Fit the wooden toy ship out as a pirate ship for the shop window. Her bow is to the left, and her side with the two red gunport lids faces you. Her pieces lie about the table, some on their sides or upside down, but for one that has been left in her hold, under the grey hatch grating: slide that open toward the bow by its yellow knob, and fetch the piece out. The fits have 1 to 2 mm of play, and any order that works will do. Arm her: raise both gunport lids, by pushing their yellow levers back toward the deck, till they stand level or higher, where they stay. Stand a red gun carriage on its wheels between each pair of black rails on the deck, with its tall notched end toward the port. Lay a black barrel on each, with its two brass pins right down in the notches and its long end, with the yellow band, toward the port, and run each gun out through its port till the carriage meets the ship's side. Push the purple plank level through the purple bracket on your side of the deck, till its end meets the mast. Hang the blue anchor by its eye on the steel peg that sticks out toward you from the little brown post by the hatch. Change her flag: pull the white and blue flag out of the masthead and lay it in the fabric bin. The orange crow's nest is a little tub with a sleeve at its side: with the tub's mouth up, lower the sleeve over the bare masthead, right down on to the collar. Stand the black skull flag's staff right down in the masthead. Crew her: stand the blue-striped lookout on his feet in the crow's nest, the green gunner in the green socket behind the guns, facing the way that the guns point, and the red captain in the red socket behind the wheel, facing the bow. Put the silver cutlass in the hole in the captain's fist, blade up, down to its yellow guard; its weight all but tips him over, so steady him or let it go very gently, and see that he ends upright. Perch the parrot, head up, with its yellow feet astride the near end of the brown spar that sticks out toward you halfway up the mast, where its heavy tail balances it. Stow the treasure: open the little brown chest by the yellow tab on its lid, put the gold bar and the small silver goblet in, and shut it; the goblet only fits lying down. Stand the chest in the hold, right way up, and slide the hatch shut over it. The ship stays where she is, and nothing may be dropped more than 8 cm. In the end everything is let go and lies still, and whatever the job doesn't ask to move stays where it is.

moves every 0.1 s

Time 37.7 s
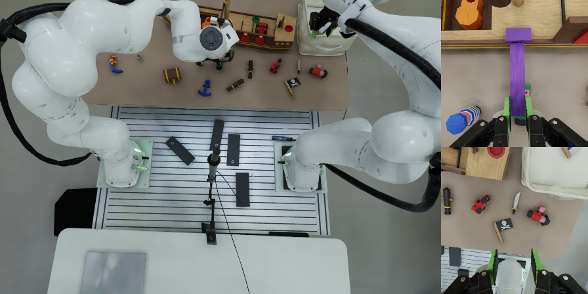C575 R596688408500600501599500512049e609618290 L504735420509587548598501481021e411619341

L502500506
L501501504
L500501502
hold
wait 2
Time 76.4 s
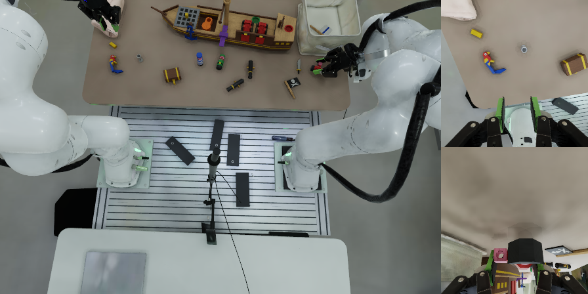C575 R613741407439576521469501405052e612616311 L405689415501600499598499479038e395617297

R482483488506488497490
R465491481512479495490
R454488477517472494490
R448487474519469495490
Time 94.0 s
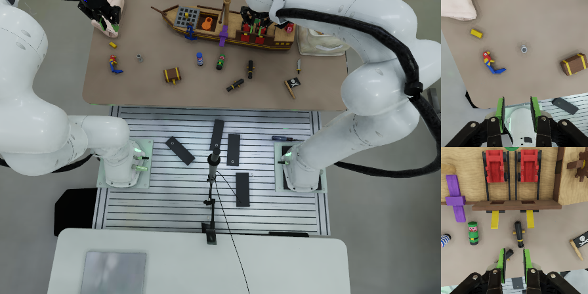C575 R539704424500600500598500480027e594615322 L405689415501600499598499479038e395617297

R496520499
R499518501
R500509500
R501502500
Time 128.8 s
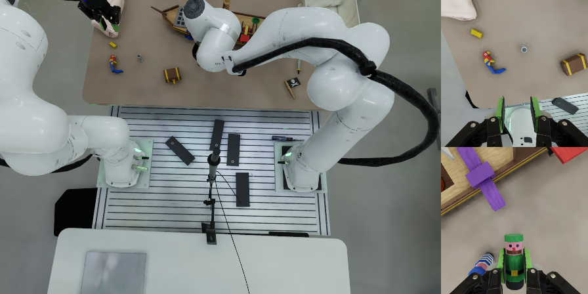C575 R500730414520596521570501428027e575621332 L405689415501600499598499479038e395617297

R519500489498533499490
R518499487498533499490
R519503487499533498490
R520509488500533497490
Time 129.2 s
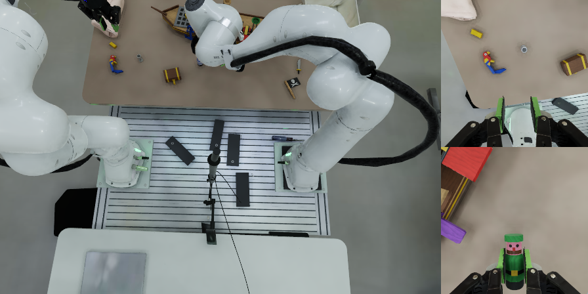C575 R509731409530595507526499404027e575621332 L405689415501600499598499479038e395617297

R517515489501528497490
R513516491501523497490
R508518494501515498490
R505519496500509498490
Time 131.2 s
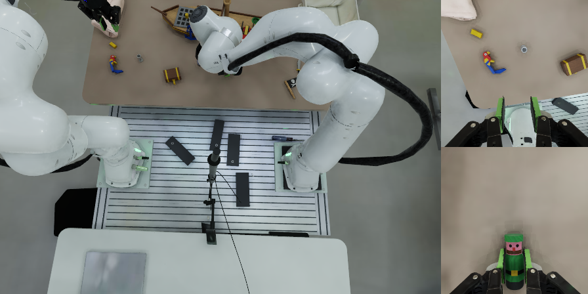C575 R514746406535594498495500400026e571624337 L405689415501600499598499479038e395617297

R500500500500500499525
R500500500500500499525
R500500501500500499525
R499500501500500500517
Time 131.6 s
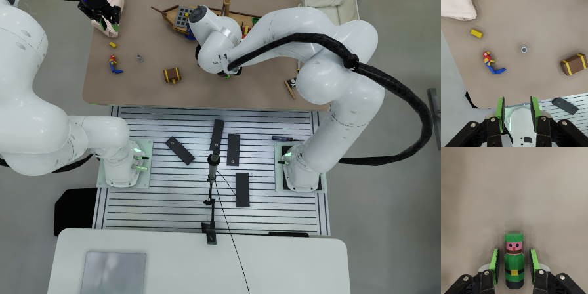C575 R514746406535594498495500400047e571624337 L405689415501600499598499479038e395617297

R497489501500500500508
R494477500
R494470499499500501500
R495473497499500503500
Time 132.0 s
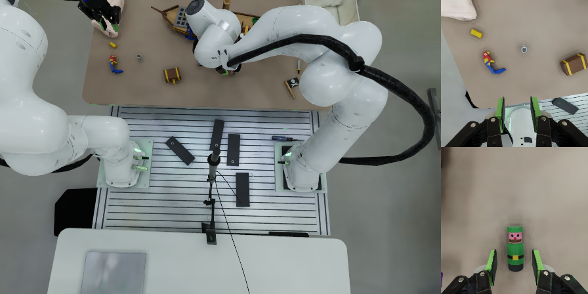C575 R512737406534594498495500400052e573622334 L405689415501600499598499479038e395617297

R502485499500500510500
R509492499500500516500
R516496498500500522500
R515495497501500524500
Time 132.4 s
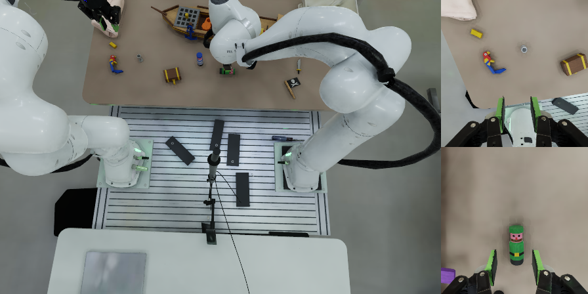C575 R515734406515599499495500400052e582618328 L405689415501600499598499479038e395617297

R513494496501500526500
R514495496501499526500
R515495498501499526500
R513494498501500525500
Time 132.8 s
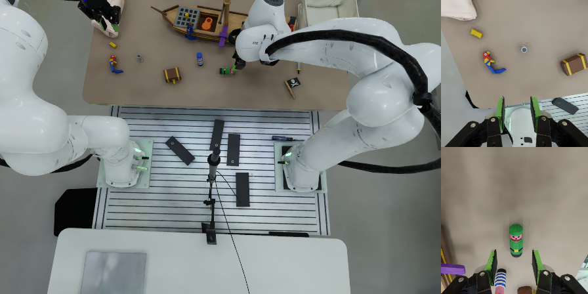C575 R522731406474597501495500400052e597615316 L405689415501600499598499479038e395617297

R512493497500500525500
R511492497501499525500
R511494498501499522500
R509495498501500519500
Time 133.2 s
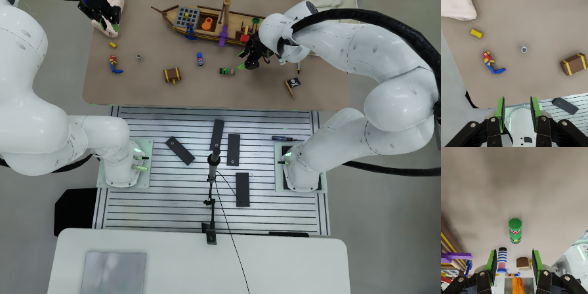C575 R527728405445583502495500400052e605615313 L405689415501600499598499479038e395617297

R501504499500500512500
R496513500501500508500
R492519500501500503500
R492519501
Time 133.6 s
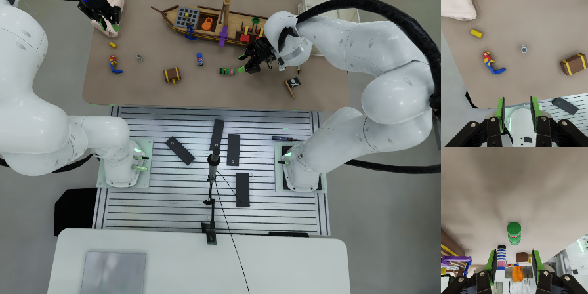C575 R526733405437578503495500400052e604615316 L405689415501600499598499479038e395617297

R495509501
R497502501
R500498501
hold
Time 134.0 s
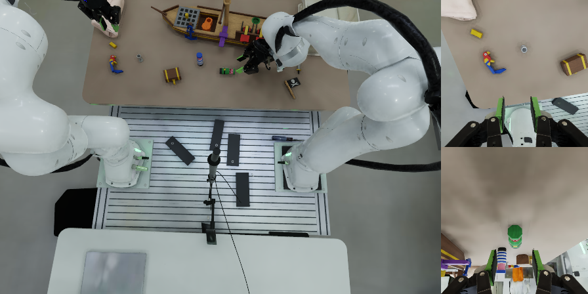C575 R525735405437577503495500400052e602615317 L405689415501600499598499479038e395617297

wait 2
R496507500500500501500
R492516500500500502500
R489522501
R489520503
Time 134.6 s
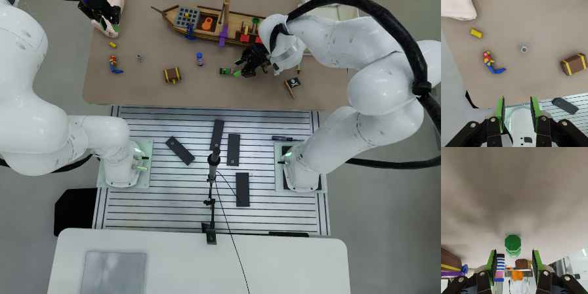C575 R522741405436576503495500400052e597615322 L405689415501600499598499479038e395617297

R490513503
R492512502
R494509502
R495507502
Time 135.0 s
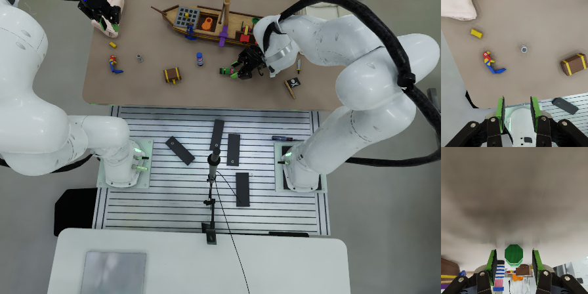C575 R519745405435576503495500400052e592616325 L405689415501600499598499479038e395617297

R498503501
R499502500
hold
hold
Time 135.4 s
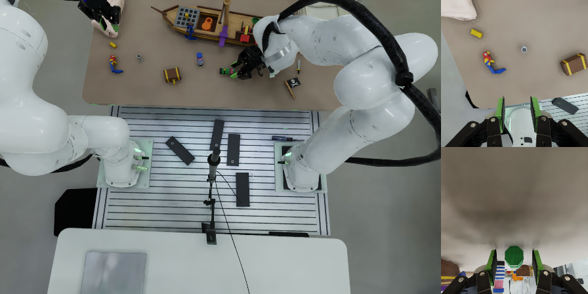C575 R519746405435576503495500400052e591616326 L405689415501600499598499479038e395617297

R499501501500500500460
R499501501500500500460
R499501501500500500460
R500500500500500500462
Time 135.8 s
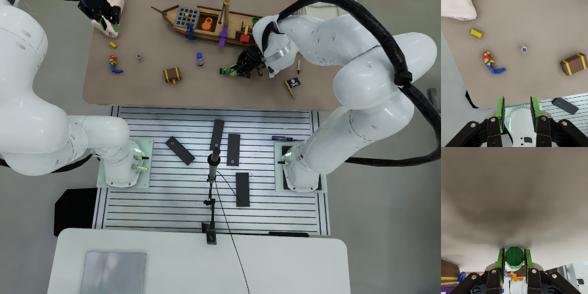C575 R519746405435576503495500400027e591616326 L405689415501600499598499479038e395617297

R500500500500500500472
R500500500500500500475
R500487500500500500475
R500475500500500500475
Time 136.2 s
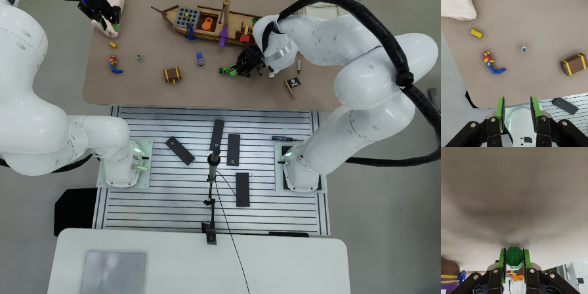C575 R519745405435576503495500400025e592616326 L405689415501600499598499479038e395617297

R502455501
R504447501
R505437503
R504433503
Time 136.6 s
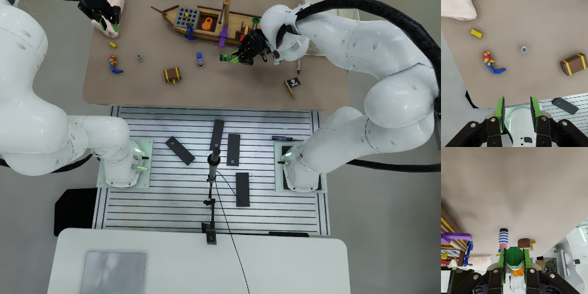C575 R519720407435576504495501400025e606615313 L405689415501600499598499479038e395617297

R506435508502498497490
R507440511505497495490
R510457518511494491490
R512469522517491489490
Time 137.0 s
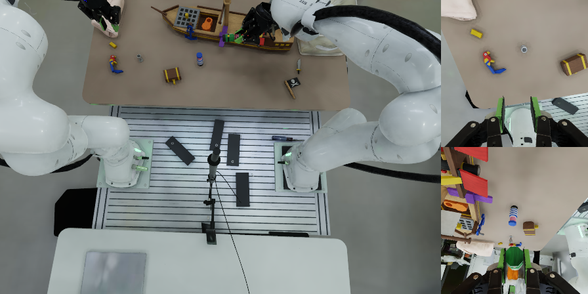C575 R522698412439579508501511401025e612616304 L405689415501600499598499479038e395617297

R515489529521489484490
R516497532524487482490
R516503534524486479490
R516502534523485479490
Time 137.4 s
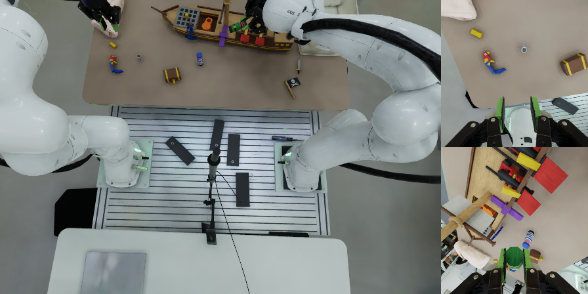C575 R529695426460587528531542415025e608615305 L405689415501600499598499479038e395617297

R517501534522485478490
R517502535521485477490
R517507535520486476490
R516509535519486475490
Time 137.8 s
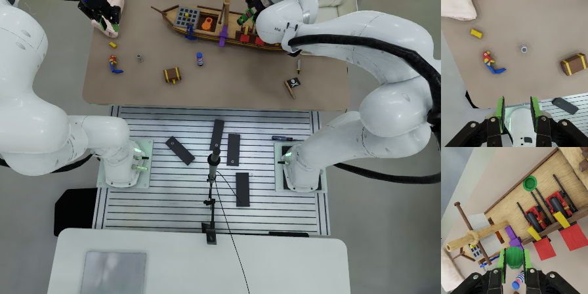C575 R536697441481586548564548440025e602615310 L405689415501600499598499479038e395617297

R517514537518486473490
R518517537517487473490
R518521538516488472490
R516522536515488473490
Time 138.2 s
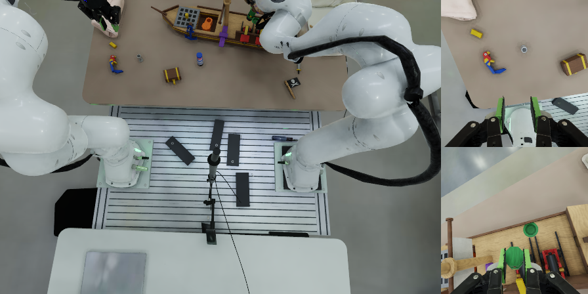C575 R543705455502577564590527465025e595615320 L405689415501600499598499479038e395617297

R510512524509493483490
R508510522508494485490
R510512523508493481490
R510520522508495484490
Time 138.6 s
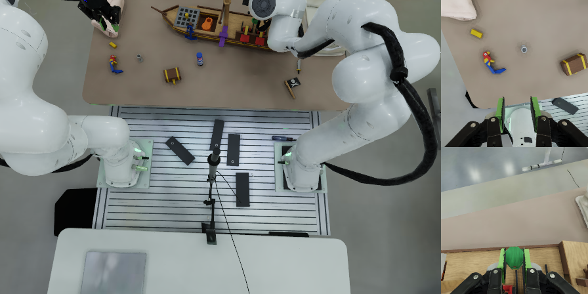C575 R547711464513567573597505477025e592617329 L405689415501600499598499479038e395617297

R505521516505497490490
R503515506503499496490
R501515502
R499510501
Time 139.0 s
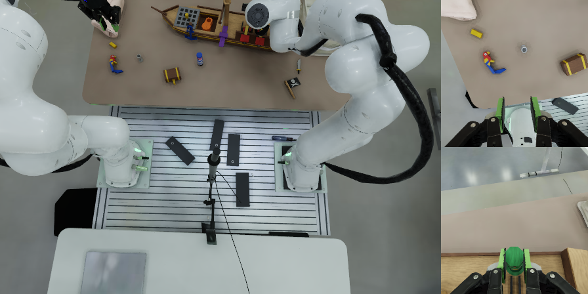C575 R548718467516564575598500479025e590619335 L405689415501600499598499479038e395617297

R500502501
R500496501
hold
hold
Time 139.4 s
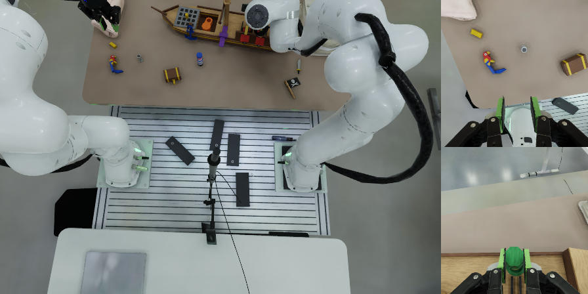C575 R548719467516564575598500479025e589619336 L405689415501600499598499479038e395617297

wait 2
R501501499
R502503497
R501505498
R500505499
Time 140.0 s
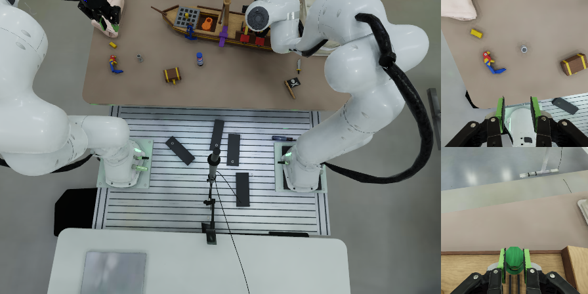C575 R548720466516563576598500479025e589619336 L405689415501600499598499479038e395617297

R500506500
R500507501
R500506501
R499506501
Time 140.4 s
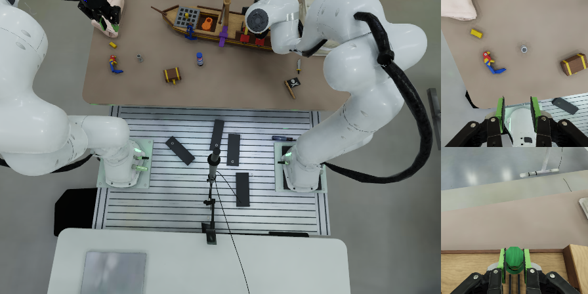C575 R548722466516563576598500479025e589619337 L405689415501600499598499479038e395617297

R500505501
R501503501
hold
hold
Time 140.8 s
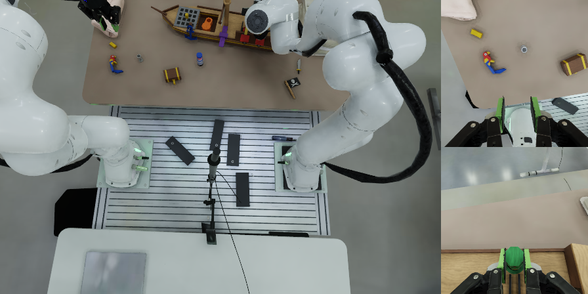C575 R548723466516564576598500479025e589620337 L405689415501600499598499479038e395616298

R500500500499500500516 L510504507499501501507
R500500500499500500516 L521507514499502501507
R500500500500500500516 L541514527498502501505
R500500500500500500509 L551517534497502501500
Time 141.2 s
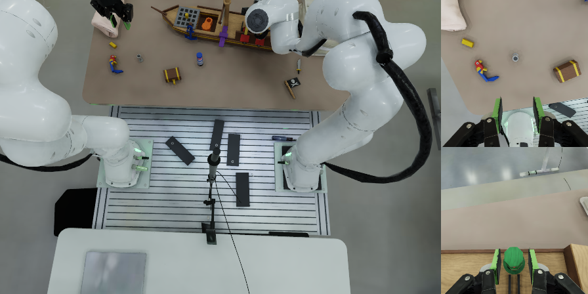C575 R548723466516564575598500479041e589619336 L417693422499600498597500476046e396615307

R498490493 L556518537497503501500
R497480485 L556517538497503501500
R501472476498499500500 L553516537497503501500
R508475473495499499500 L554517537496503501500
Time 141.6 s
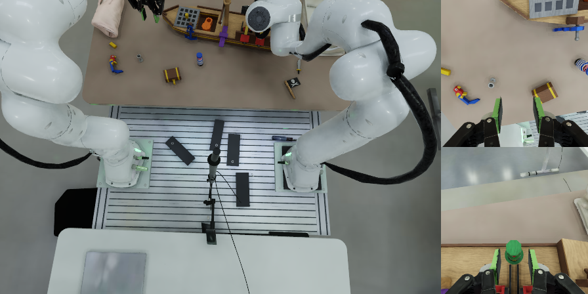C575 R548714460515565575598500480041e591617328 L441701436499600493596499471046e400615330

R521480470488497499500 L555518537496503501500
R519488476489497499500 L531509522
R525488472487497500500 L531508522498501502500
R517493478490497500500 L516502512
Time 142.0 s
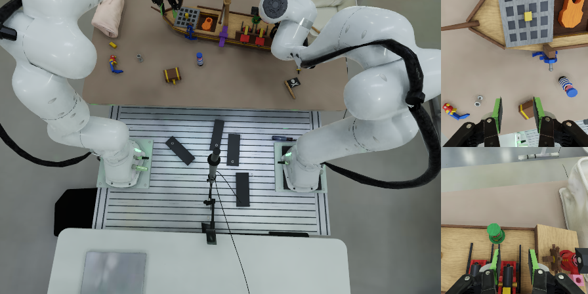C575 R557709450514575564599496484041e597615316 L456706446497599490595499468046e405620348

R526485471485496500500 L537511524498502501500
R519490477489496500500 L521509516
R529484465483495500500 L534510524498502501500
R537481456480493500500 L543513528497503501500
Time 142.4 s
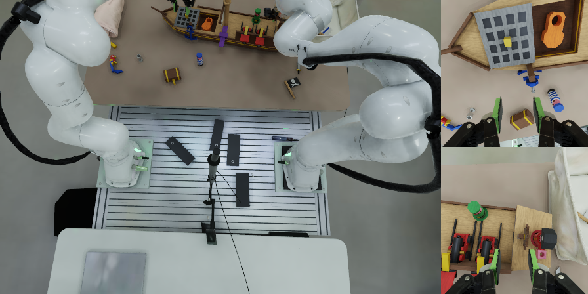C575 R565704441512585552599493490041e603615306 L466710453497599488594499466046e409626359

R546474448475491502500 L559518538497503502500
R545472450477491503500 L553520537496502502500
R543477451476491503500 L539509530497502501500
R523486473486495502500 L523502519
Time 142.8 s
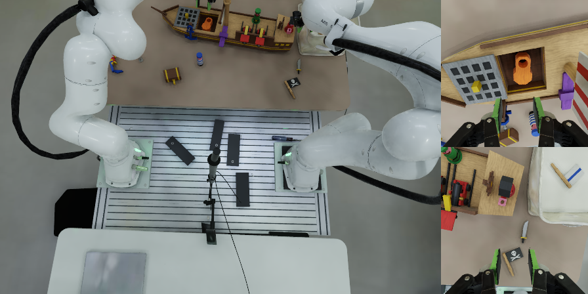C575 R585694420505598521600494504041e615618293 L488718466495599484593498462046e424651380

R518486478489496502500 L515514511
R521490474488494501500 L512526508
R525485473487495502500 L506527504
R518486483492497503500 L502521502e501504502
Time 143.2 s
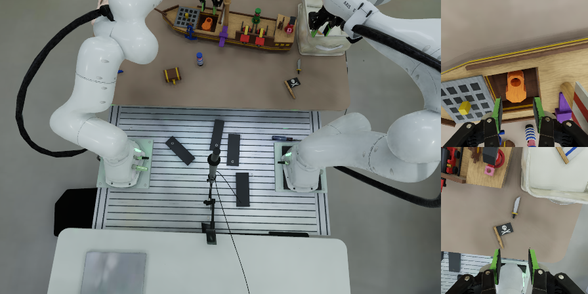C575 R595688409501600503599499512041e618619291 L493728469495598483592498462046e430662384

R503497493496498501500 L498507499e498496499
R500500499 L500502499
Le502503501
hold
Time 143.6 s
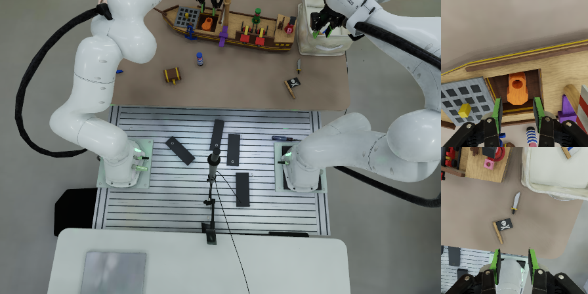C575 R596688408500600501599500513041e618619291 L492729469494598483592499462046e429660384

hold
L500505499
L499509498
L499514498
L501515497
L501519496
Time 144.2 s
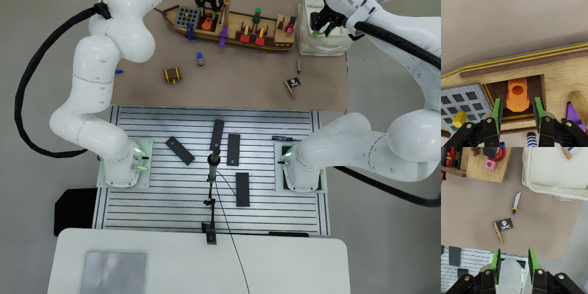C575 R596688408500600501599500513041e618619292 L492734468494598483592499462046e428659384

L499522497
L498521497
L498518498
L498510499
